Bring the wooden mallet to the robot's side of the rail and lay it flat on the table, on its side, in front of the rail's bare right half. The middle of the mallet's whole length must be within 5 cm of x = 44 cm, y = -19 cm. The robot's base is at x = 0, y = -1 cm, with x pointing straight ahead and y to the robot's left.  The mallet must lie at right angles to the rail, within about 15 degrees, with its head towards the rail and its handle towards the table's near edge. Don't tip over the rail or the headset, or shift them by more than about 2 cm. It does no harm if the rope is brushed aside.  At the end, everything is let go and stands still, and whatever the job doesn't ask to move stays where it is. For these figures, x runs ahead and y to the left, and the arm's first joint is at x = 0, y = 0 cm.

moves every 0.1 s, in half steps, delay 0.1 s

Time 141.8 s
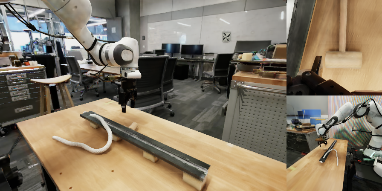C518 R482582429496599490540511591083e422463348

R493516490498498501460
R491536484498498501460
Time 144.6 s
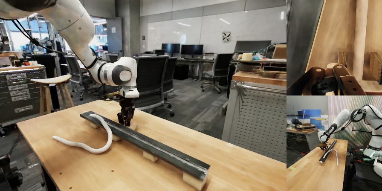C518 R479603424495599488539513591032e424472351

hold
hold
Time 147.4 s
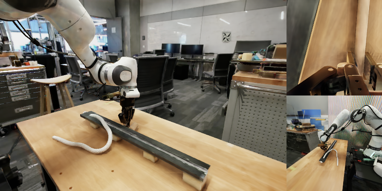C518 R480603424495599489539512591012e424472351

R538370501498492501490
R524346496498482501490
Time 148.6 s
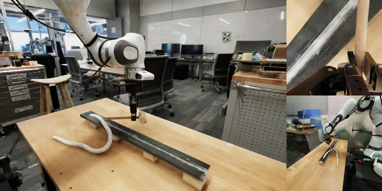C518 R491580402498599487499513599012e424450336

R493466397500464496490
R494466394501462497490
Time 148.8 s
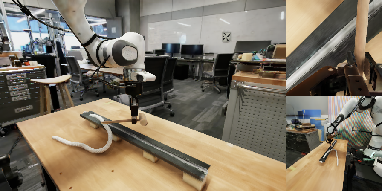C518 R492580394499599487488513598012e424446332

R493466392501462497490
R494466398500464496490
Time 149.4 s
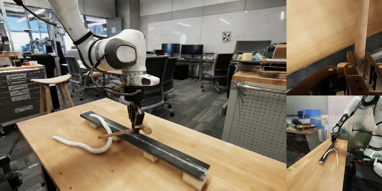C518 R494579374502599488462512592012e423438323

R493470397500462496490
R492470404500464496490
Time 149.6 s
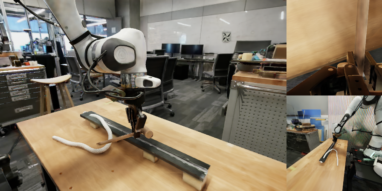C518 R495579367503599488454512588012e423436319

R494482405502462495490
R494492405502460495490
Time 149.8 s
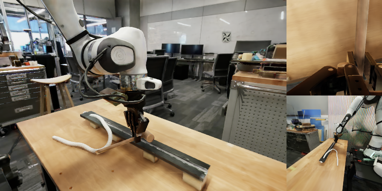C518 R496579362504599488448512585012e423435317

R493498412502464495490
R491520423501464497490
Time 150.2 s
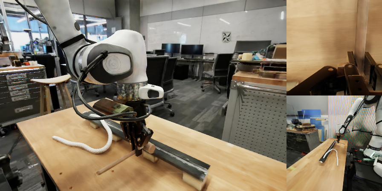C518 R496583348506599490432511573012e425434312

R494556470500476496490
R496558484500486496490
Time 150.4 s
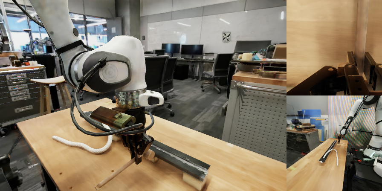C518 R496587344507599491427511567012e427435312

R497552493500492496490
R502544495500494496490
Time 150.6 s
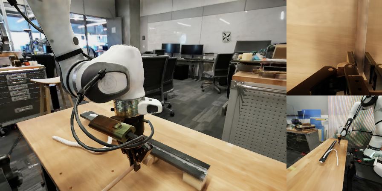C518 R495592343507599491425511565012e429437313

R508532494500496496490
R513514495
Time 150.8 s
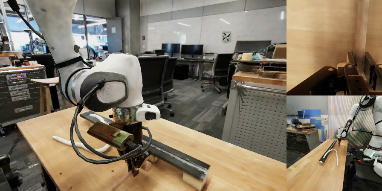C518 R494596343507599492424510564012e431439314

R516508496500498494490
R516504497500498494490
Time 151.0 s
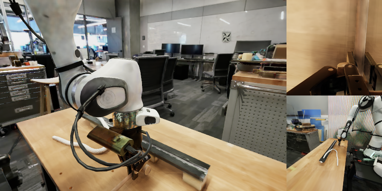C518 R494599343506599492424510564012e433441315

R514506496500498494490
R514508496498498494490
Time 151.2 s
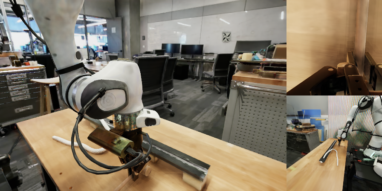C518 R494600343507599492424510564012e434442315

R514504496498498494490
R514504498498498494490
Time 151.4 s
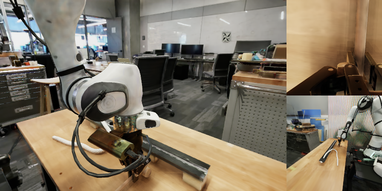C518 R494602343506599492424510564012e434443316

R513504499500498494490
R513500499500498494490
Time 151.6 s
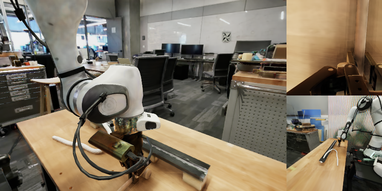C518 R494603343506599492424510564012e435444316

R512496497500498494490
R512494497498498494490
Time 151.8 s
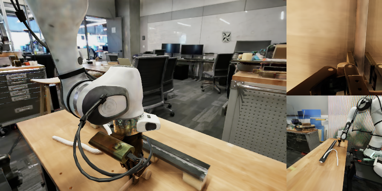C518 R494603343506600492424510564012e435444316

R510494498498498494490
R510494498498498494490
R510494498
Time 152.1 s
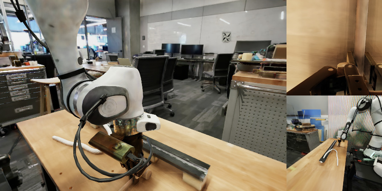C518 R494603343507599492423510564012e435444316

R508494499
R506494500
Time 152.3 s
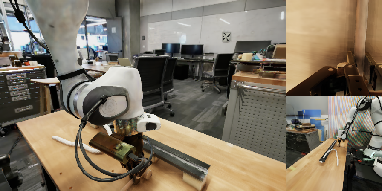C518 R495603342508599492423511562012e435445317

R503494501
R501494502
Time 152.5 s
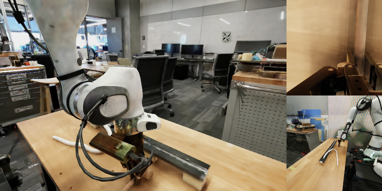C518 R496603342509599492423512562012e435445317

R498496501
R498496501
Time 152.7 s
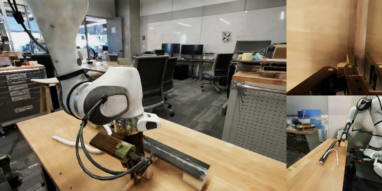C518 R496603342509599491423512563012e435445317

R499496498
R499496498
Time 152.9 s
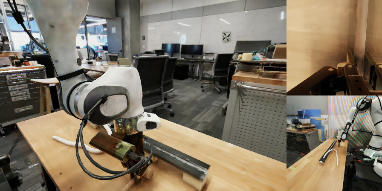C518 R496603343509599491423512563012e435445317

R499496498
R499496498
R497496499
R497496499
R497496499
R497496499
hold
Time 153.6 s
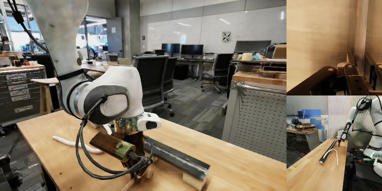C518 R496603343509599492423513563012e435445317

R497498499
R497500497
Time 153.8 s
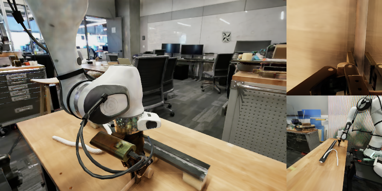C518 R496603343509599492423513563012e435444317

R495500498
R495500498
R497500497
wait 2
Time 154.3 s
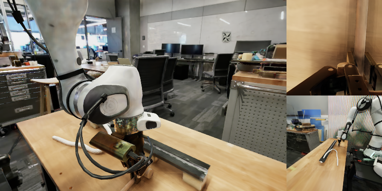C518 R496603342509599492423513563012e435444317

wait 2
R500502500
R500506500
R500506500500500500523
R500506500500500500523
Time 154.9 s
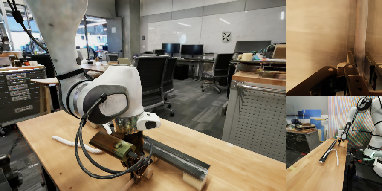C518 R496602342509599492423512563012e435444317

R500506500500500500523
R500506500500500500513
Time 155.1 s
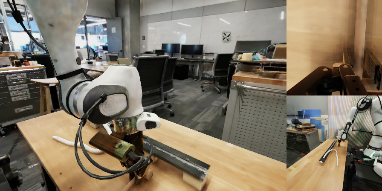C518 R495603342509599491423512563025e435444317

R500506500
R500506500
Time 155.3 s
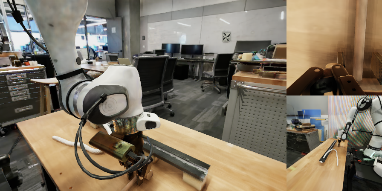C518 R495603342509599491423512563034e435444317

R501506502
R503504501
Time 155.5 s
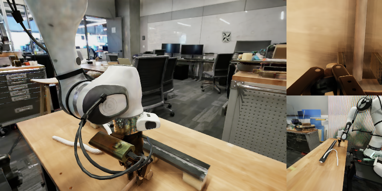C518 R495603342509599491423512563034e435444317

R503504501
R503504501
R503504501
R503504501
R503504501
R503486503500500500526
R503468503502500499526
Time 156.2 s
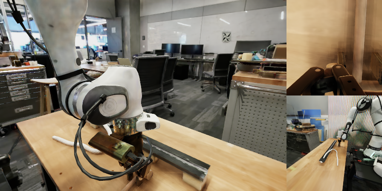C518 R495603342509599491423512563034e435444317

R505434502502500499540
R503402503500500500538
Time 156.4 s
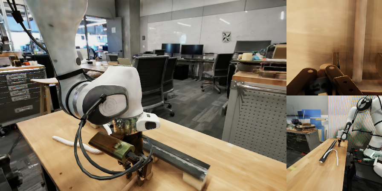C518 R496602342509599492424513563050e434444317

R496378500499500503528
R486364497499498503519
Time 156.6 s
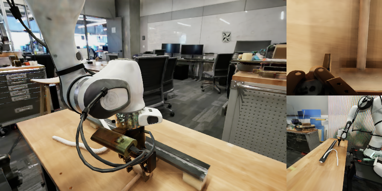C518 R498597343511599492424513564069e432441315

R478376494500498504510
R473394492500498506500
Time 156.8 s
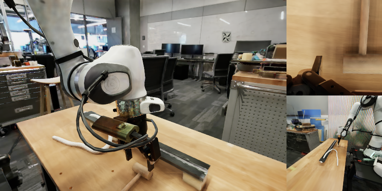C518 R499591344511599492424514564083e429438313

R470430491499498507500
R470460491499498507500
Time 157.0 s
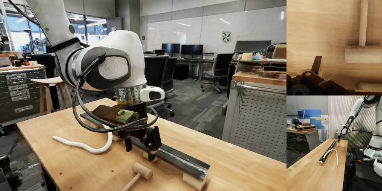C518 R499581344512599492425515564084e424432309

R473480492499498507500
R474490496499498507500
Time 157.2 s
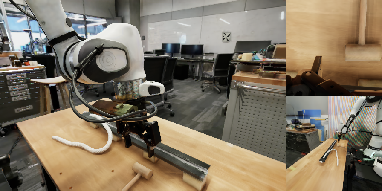C518 R499579343512599492425515564084e422431308

R479492496500498506500
R480490498500498506500
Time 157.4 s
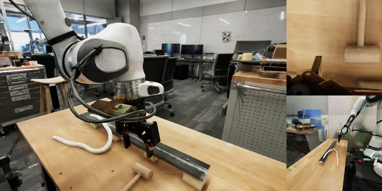C518 R498579343512599491425514564084e422431308

R484488498500498506500
R488488498
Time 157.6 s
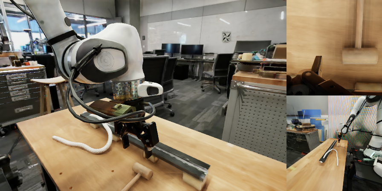C518 R497579343510599491424513564084e421430308

R495490498
R497496499
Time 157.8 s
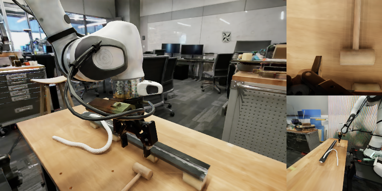C518 R496578343509599491424512564084e421430307

hold
hold
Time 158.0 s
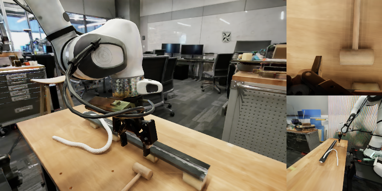C518 R496577342509599492424512563084e420429307

R503504501
R503504501
